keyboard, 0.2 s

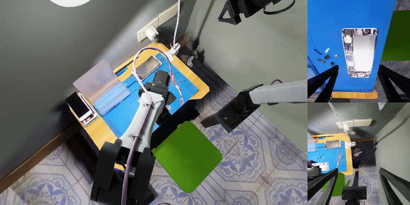R 253 384 411, -29 88 38, 80 1 60, 90. L 2 658 142, -1 100 0, 65 1 -76, 90. Camera 707, 0 96 27, 100 0 0

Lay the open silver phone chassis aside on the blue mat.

-
